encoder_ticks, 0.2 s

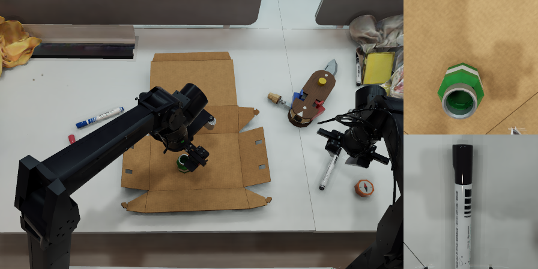R joints -11 101 79 -63 0 17, 338 -367 77, 4 -2 -100, -47 -88 0, 34. L joints -39 116 102 -66 -2 5, 336 40 97, 11 -10 -99, -68 -73 0, 67. Camera -2 -2 848, 46 -1 -89, 1 -100 1
1927,3200,2944,1330,2046,2247,34,1603,3364,3203,1297,2028,2099,67

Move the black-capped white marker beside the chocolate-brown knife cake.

1919,3221,2968,1300,2038,2256,34,1598,3394,3250,1253,2025,2105,66
